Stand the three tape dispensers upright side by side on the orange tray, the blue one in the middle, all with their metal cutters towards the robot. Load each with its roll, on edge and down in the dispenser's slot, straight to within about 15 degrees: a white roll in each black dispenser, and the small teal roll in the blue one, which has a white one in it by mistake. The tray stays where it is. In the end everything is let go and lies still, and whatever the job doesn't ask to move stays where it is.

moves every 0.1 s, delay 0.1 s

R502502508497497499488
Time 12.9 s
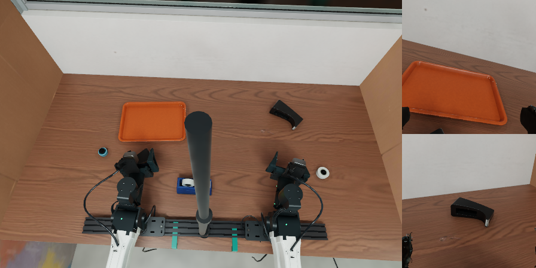C562 R583703335532504595595501468092 L446707340502511599597477500093

R504505515494494498488
R507514534486486496494
R506518550480478494500
R505521562475470493500
R501518566476465492500
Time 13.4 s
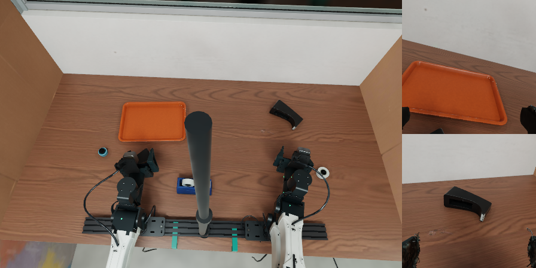C562 R591709347527521594596495474081 L446707340502511599597477500093

R502510568480463491500
R504507568482464490500
R508506568483465489500
R512507568484465488500
R515508569485466488500
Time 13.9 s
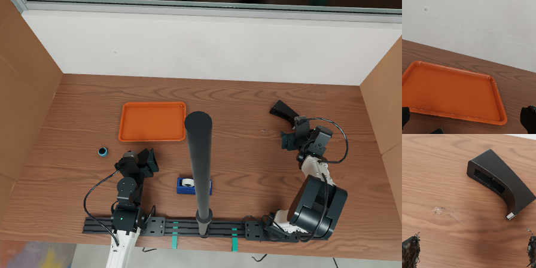C562 R595720371494556582599492513081 L446707340502511599597477500093

R518508570486467488500
R518509567487468488500
R517510565489470489500
R513510556493474490500
R511512548495477491500
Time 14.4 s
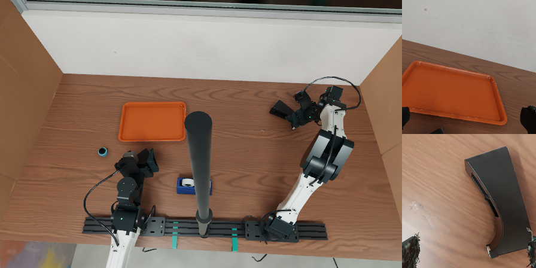C562 R604726395470581551586500551081 L446707340502511599597477500093

R507511533497483492500
R507510526501488493500
R503508514501492495500
R501506510502495497500
R498507505501497499500
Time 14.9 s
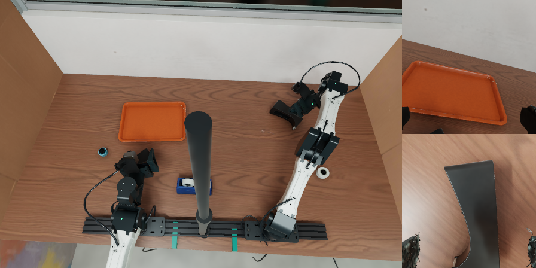C562 R608728408468587538574498567081 L446707340502511599597477500093

R497508503
R496509502
R496509502
R497509502
R498508502
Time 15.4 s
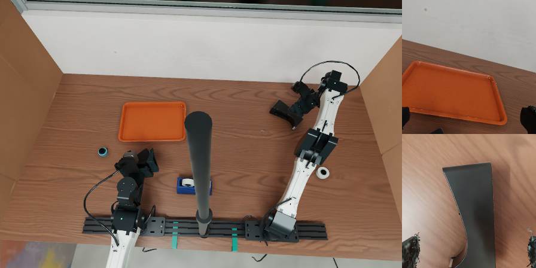C562 R607728408468587538573497568081 L446707340502511599597477500093

R499505502
R500499502
R500495501
R500495500
R499498499
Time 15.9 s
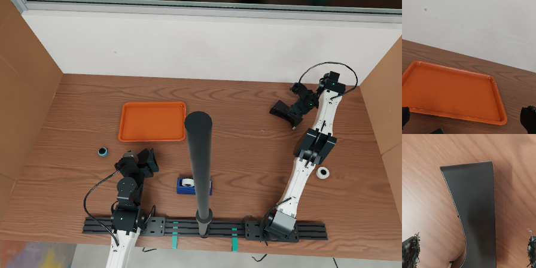C562 R607731409468587537573497569081 L446707340502511599597477500093

R499498499
R499498499
R499498499
R499498499
R499498499
R499497500
R500496500
R500495501
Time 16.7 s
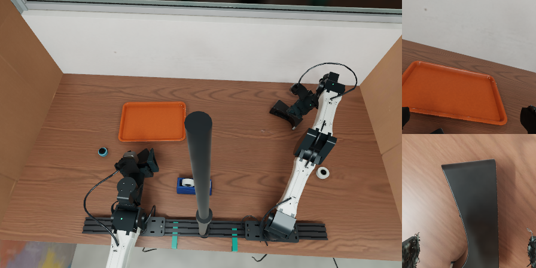C562 R607732408467587536573499569081 L446707340502511599597477500093

R500495501
R500494501
R500494501
R500495501
R502500503 L498502500497503502487
R503506504 L497505500494506504487
R506520507 L495509501486515510494
R508536508 L497507502481525514500
R505549502496499501500 L501501502478535517500
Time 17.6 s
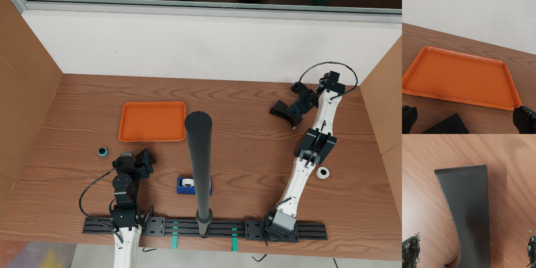C562 R608731411468586541572494569081 L440714341500527596598482505081

R503556496492498502500 L508496503480544519500
R502553494491499503500 L508493505483547521500
R502549494492499502500 L501491508487547523500
R502534495495500502500 L492492511488546525500
R503523496497500501500 L484495512488543527500
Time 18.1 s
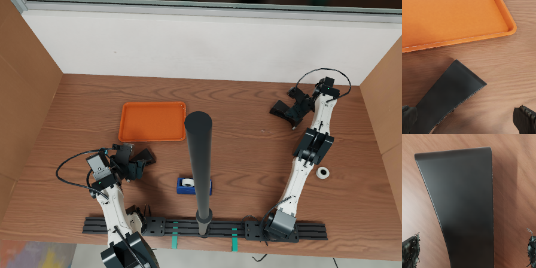C562 R609742412467587538571497570081 L438724339532569565594487468081

R502521494495500501500 L480498511489539527500
R502515495496500501500 L477501510488536526500
R503514497 L480503509489531522500
R502521496497500501500 L481505509490526519500
R501523495496500501460 L485502508494519515500
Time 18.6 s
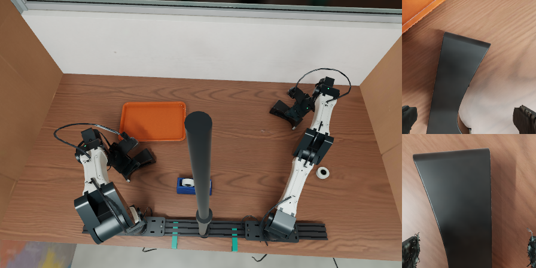C562 R609743412467587538571497570081 L433727339535589528573493432081

R500516495496500501460 L489499507497514511500
R500506498498500500460 L492495507500508508500
R502504501500500499460 L495494508501505505500
R502498502501501499460 L497493508502503503500
R502491503501501499460 L498493508503503502500
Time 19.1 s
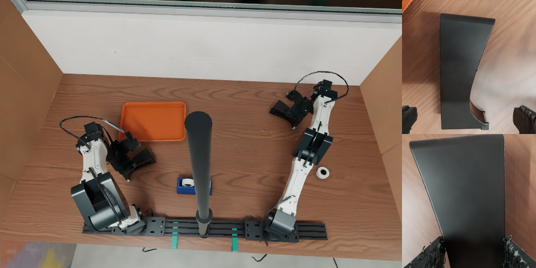C562 R608746411465587535571500571043 L430730339528594518564496423081

R501473505504503498490 L499492508503502501500
R502453508507504497490 L499492508503502501500
R492434507509507498490 L499493507
R483415508511509499490 L500496504
R459409502508511504490 L501498502
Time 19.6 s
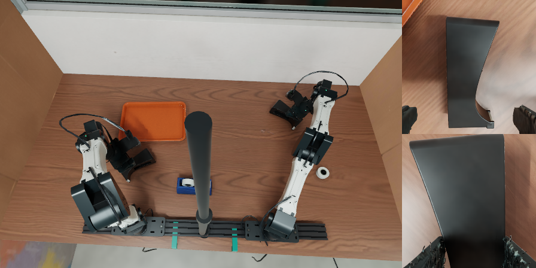C562 R608746411467588534573501569043 L429728341527594519563498422081

R434405501507511510490
R415410500506510515490
R407419498504510519490
R408431495502512521490
R412438492501513523490
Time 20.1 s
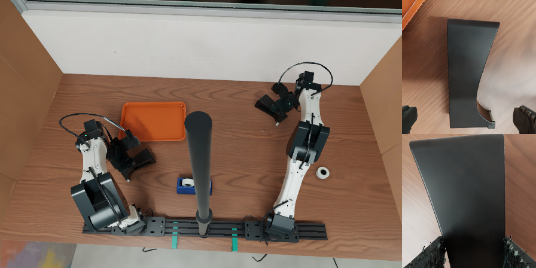C562 R583734409464587533579510560043 L429728341527594520562498422081

R414440490500514523490
R413439489499514524490
R411438489499513524490
R409437490499513525490
R410438489499513526490
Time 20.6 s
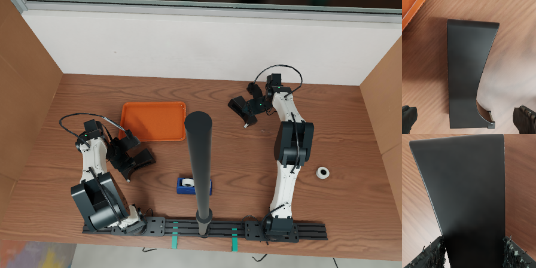C562 R549734407453583531584530545043 L429728341527594520562498422081

R411439487498513527490
R412439485496512527490
R412438485495512527490
R412437486496512527490
R413437486496512527490
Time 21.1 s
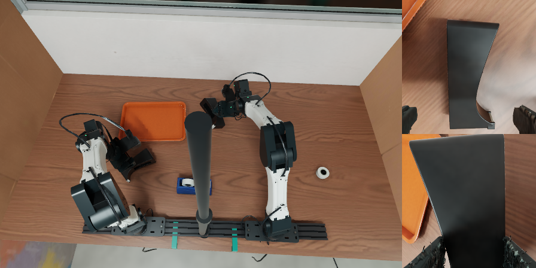C562 R515734404441574533581551529042 L430728341527594520562498422081

R414438485494512527490
R416441487494512526490
R418446489493512526490
R419454489491512525490
R429467492491511521490
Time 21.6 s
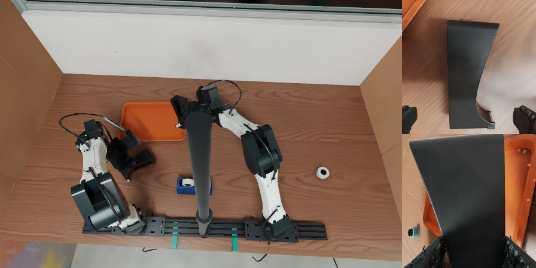C562 R480727399428559536568572516042 L430728341527594520562498422081

R438470498493510519490
R461465507499509516490
R479457513504507514490
R489452516507505512490
R493453517509503511490
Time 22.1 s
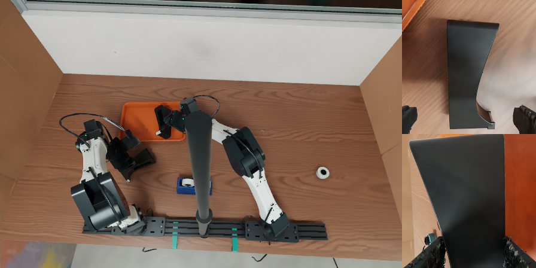C562 R462738393425558534561579499042 L430728341527594520562498422081

R494457514508502509490
R495462512507501508490
R496461511507501508490
R495457511508501508490
R495454511508501508490
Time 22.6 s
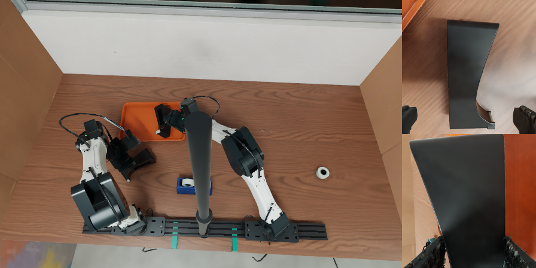C562 R462739394425556536559580499042 L430728341527594520562498422081

R496454511508501508490
R496454511508500508490
R496454510508500508490
R496456509507500507490
R496459507506500507490
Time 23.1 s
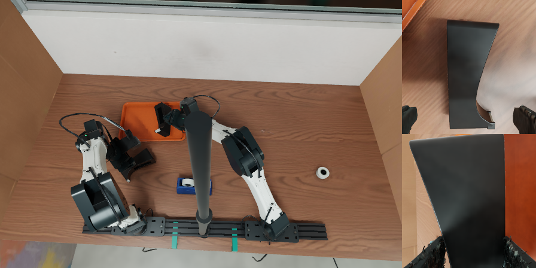C562 R462738396425554538558581500042 L430728341527594520562498422081

R495461505506499506490
R495462504505499505490
R495467503505499505490
R496477503504499503490
R498491501
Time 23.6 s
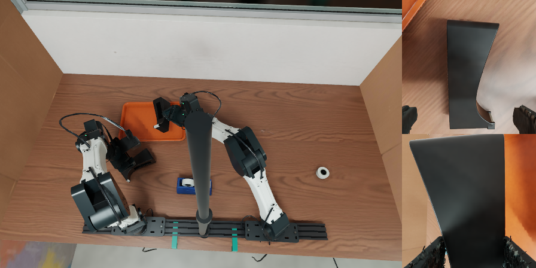C562 R461728397422548540554584504042 L430728341527594520562498422081

R500504500
R501510499
R501510499
R501510499
R502519501 L500507501
R502528504 L499514502
R503537506 L500530503
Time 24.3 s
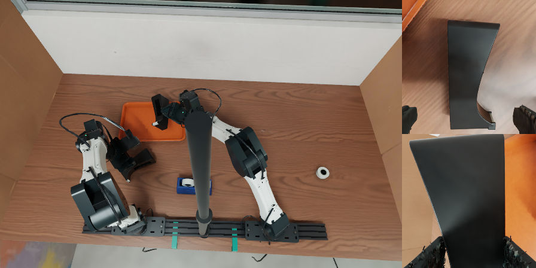C562 R460725398421546541553585505042 L430728341527594520562498422081

R505548506497500498490 L502545500
R506560506495500496490 L506551493495501497500
R506565505495500496490 L507549489494500497500
R504560503496500496490 L506536489496500498500
R503552501497500497490 L506527488496500498500
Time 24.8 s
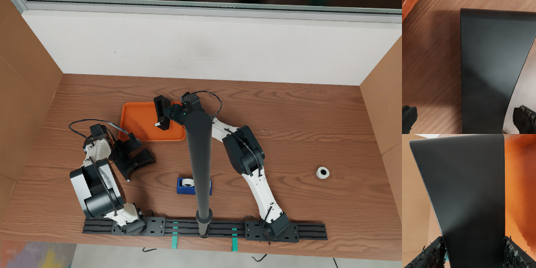C562 R462733401421545542552585506042 L428742346526594522562501421081

R502544499497499497490 L506517489497500498500
R502540499497499498490 L505512489497500498500
R502540498497499497490 L505509490497500498500
R502541498497500497490 L505509490
R502536498497500497490 L505508490
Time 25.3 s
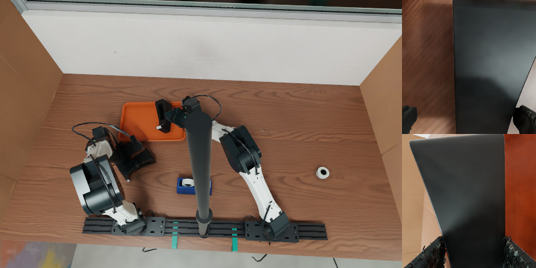C562 R462741402421545542552585506042 L428746345527594521562500421081

R502531498498500498490 L505508491
R509550490492500493490 L504506493498500499460
R516571482486501488490 L502504496499499500460
R523592475480502483490 L501502498500500500460
R528605470477503481490 L497499502501500501460
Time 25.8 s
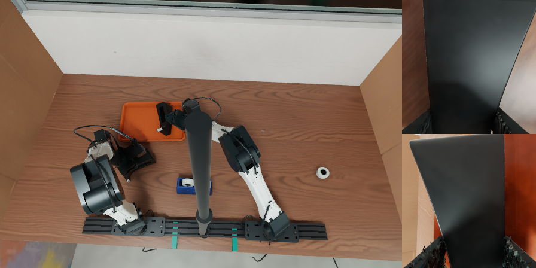C562 R462745401422548540554584503042 L430748342529594518561496421042

R527598473478503482490 L497493503501500501460
R526597473479504484490 L497486504501499501460
R528597473480504485514 L497467508
R531598472480504485512 L496448512
R533598473480504485510 L493438535504493494490
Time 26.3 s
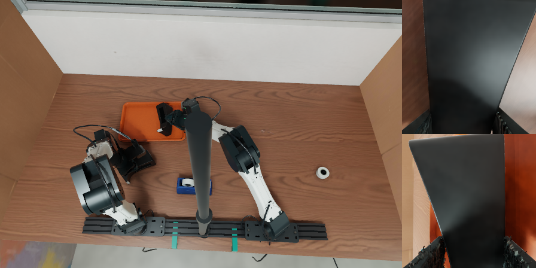C562 R463746400423551538556583502048 L431746339530595511561489422041

R534592474481504485500 L490433557506486489490
R536581476484503487500 L491447566503479481490
R542579476485503487500 L496465563499475474490
R549571478486503488512 L500477558496473470490
R553563481487503488512 L499478558496472469490
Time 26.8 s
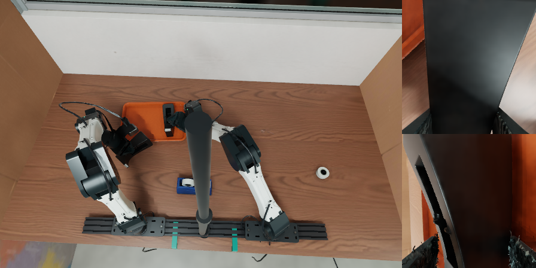C562 R466749400423552536556583499056 L428733356543590509571473435041

R549548486490503489507 L497475560496471469490
R541535489493502491500 L497473561497470468490
R529519489495501493500 L498472561497470467490
R518502489497500496500 L498471561496469466490
R512490489498499497520 L498469561496469465490
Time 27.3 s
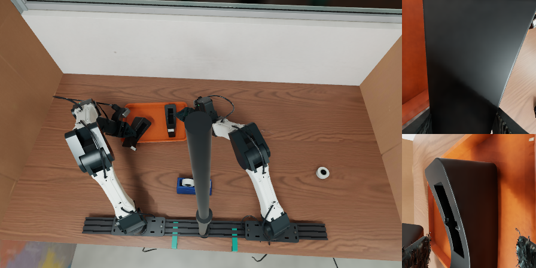C562 R476741403423550540555584501065 L427735376566574513574441467041

R511488489497499497520 L498466561496469464490
R536505479493494488510 L498474550498474469490
R559519471490488480500 L499482540500479473490
R576525467491484476500 L499485527502486480490
R579525466494480476500 L499483519504491485490
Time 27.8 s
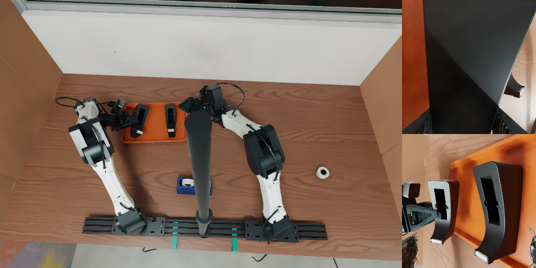C562 R487722398424555534560580505085 L427739392578557525560420497041

R576526464496476477500 L498477516507494489490
R572524465498474478500 L497473516510495491490
R572523467499472478500 L498471515510496492490
R573524468499472478500 L498471513509496492490
R576528469500472477500 L499471511508496492490
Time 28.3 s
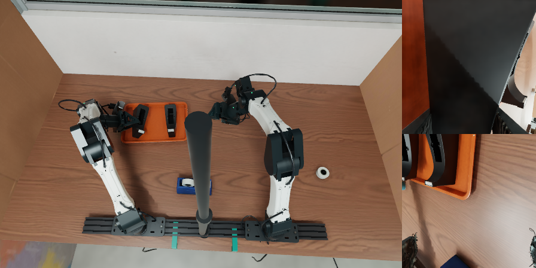C562 R518719384436576509577563514085 L427743393579555527557418502041

R579532468498472475500 L499471511508497492490
R581533466496471474500 L499471510508497491490
R582532465495471473500 L499471511509497492490
R584531463493471473500 L498472511509497493490
R586529460491471473500 L498475510508498494490
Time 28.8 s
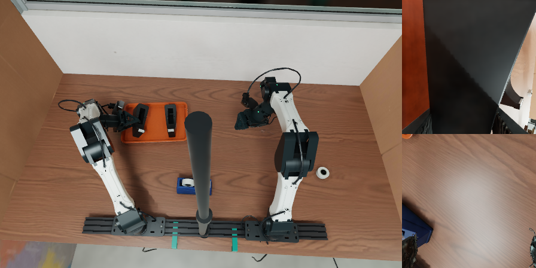C562 R547720373458591496583540538085 L427741394580553529555416502041

R587528459489471473500 L499478509507498495490
R587528455486472472500 L501483506505499497490
R587531450483472472500 L502489503503500498490
R586532446480473472500 L501492501
R586534446479473473500 L500494501
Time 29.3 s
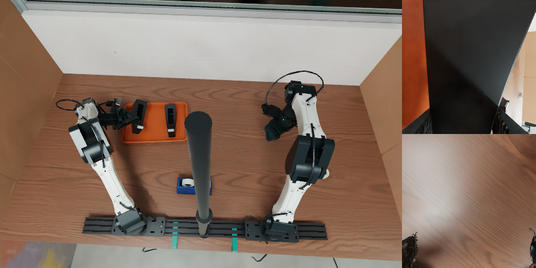C562 R579720363491599490578513561085 L426737396582547533550414499041

R586535447479473473500 L500495501
R584539446478473474500 L500496501
R581542444476474475500 L500496500
R573545443474476477500 L500497500
R565547443473477480500 L500497500
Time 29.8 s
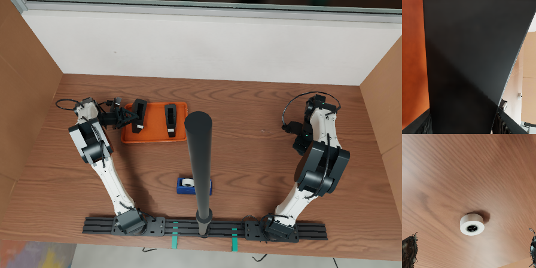C562 R613727352528596491562489578085 L426736396582547533550413498041

R550545445472480484500 L500497500
R539542448472483488500 L500497500
R523537454474487493500 L500497500
R512534458476491496500
R501531462478494500500
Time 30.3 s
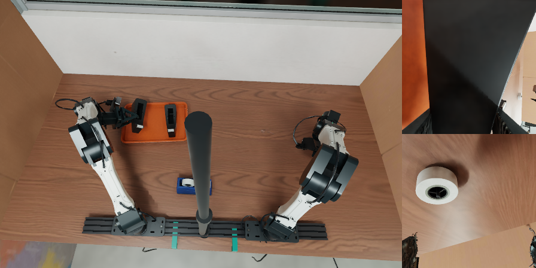C562 R634734344551586491544483588085 L426736396582547533550414498041

R496530465480497501500
R494529467481498502500 L500502500
R493529468482500502500 L500502500
R492530468482500503500 L500502500
R492530468483501503500
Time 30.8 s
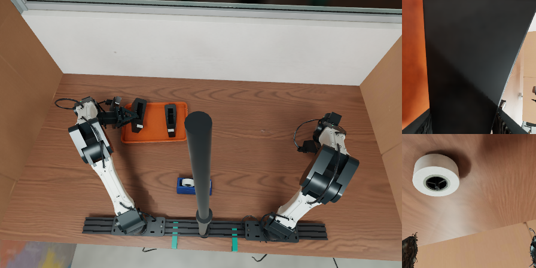C562 R635735342553584490540486591085 L426735396582547533551414497041

R493527473485500503500
R495522481488500503500
R497515488492500502500
R498508494496500501500
R499503498 L501502500
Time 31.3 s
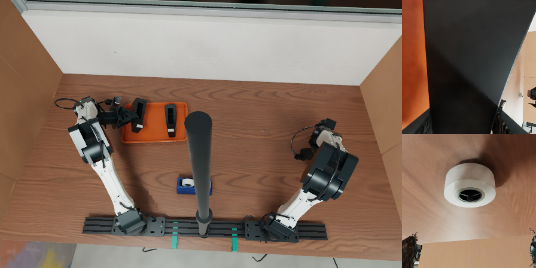C562 R634741336552583479540498592085 L426735396582547533551414497041

L501502500
L500502500
L500502499
L501502500
L501502500
L501511498
L502520497500499500490
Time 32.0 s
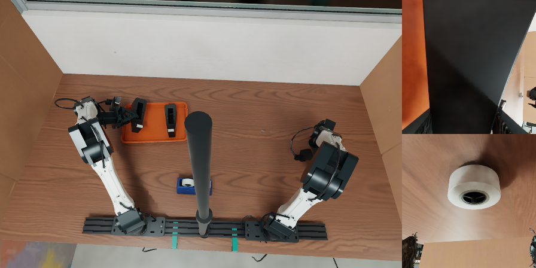C562 R634742335551583478540499592085 L426735396582547533551414497041

L503526496
L506529490495498497490
L506526491494498496490
L506525491494498496490
L505524492494499496490
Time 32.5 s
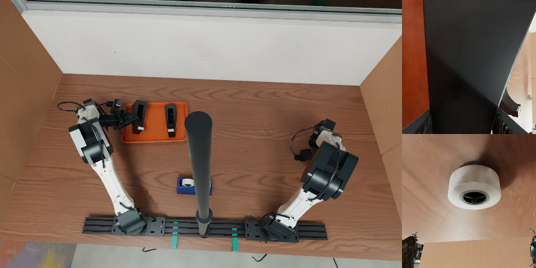C562 R634742335551583478540499592085 L426740397580548536553416493041

L506526491493499496490
L506524492493499496490
L506524491493499496490
L504545481485499500490
L502566472477499504490
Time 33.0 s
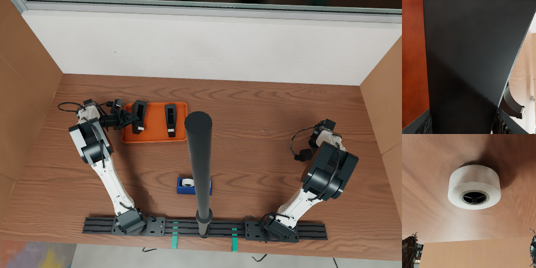C562 R634742335551583478540499592085 L425741397579548537554416492041

L502563473478499503490
L503552477482499501490
L502547478484500501514
L500547477485500501512
L498547478485500501511
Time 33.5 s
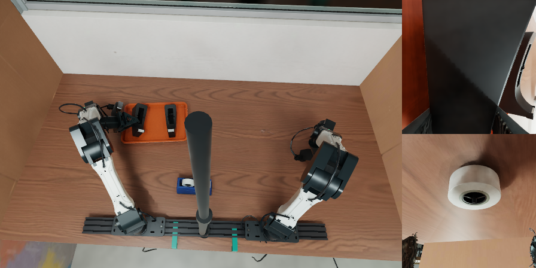C562 R634742335551583478540499592085 L425746396578552535556417497047

L496547478485501502500
L489546478486501502500
L481544479487501502500
L473536481489500502512
L469528483492501503512
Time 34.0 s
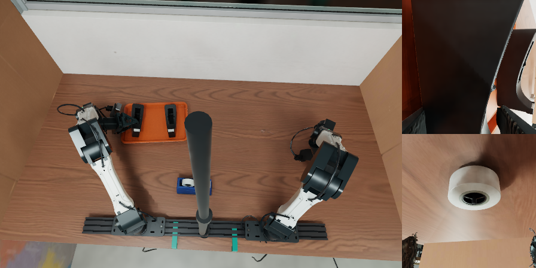C562 R634742335551583478540499592085 L422747395579551533554416501056

L473510487495501502506
L478500489497502501500
L487492490497502500500
L491487493497502500500
L507490481490498502528
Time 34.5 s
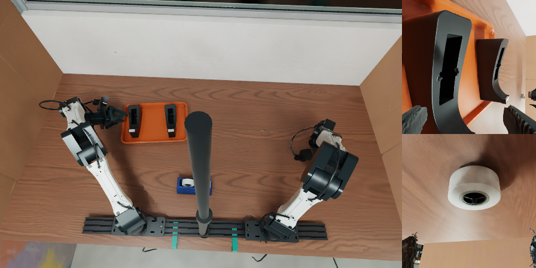C562 R634742335551583478540499592085 L414731395581547536551414497064

L520491470484494506528
L540495452473488508513
L551499443465484510500
L561513438458481510500
L560528436454477510500
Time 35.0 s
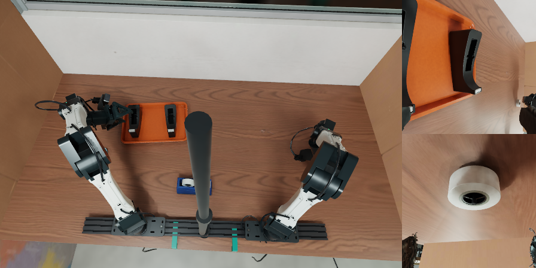C562 R634742335551583478540499592085 L426714384573554542558418504091

L554540434452474511500
L549543434452472513500
L545543435453470515500
L542542437455469518500
L539541438457468520500
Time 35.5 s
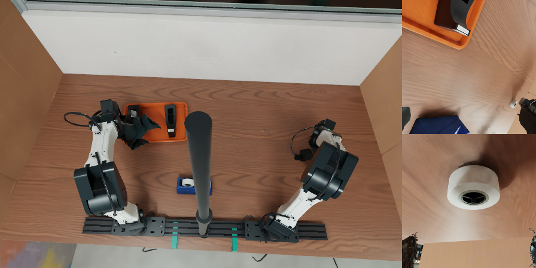C562 R634742335551583479540499592085 L456713361560574530560433544091

L536541439458467522500
L533542439459466524500
L531542442461465526500
L526542447464465527500
L522542453469466528500
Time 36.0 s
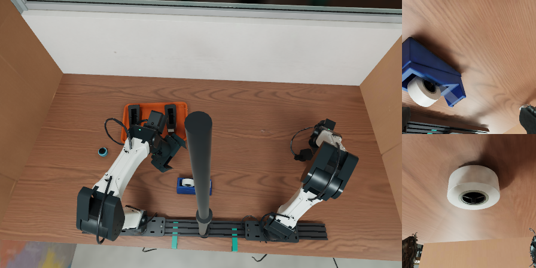C562 R634742335551583479540499592085 L482716336545589504556468576091

L514540465475469527500
L509539474479473526500
L500534486485478523500
L495528493491483521500
L488525500495487519500
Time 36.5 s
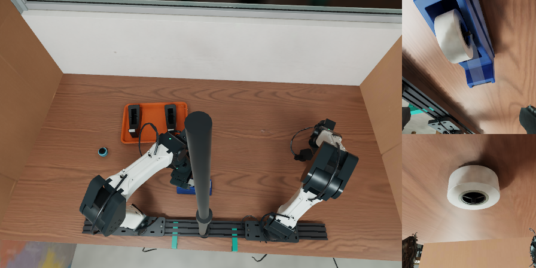C562 R634742335551583479540499592085 L495722320532594486540500592091

L485524503497491517500
L483525506499493517500
L482525505499495516500
L482525505499496516500
L482525505500496516500
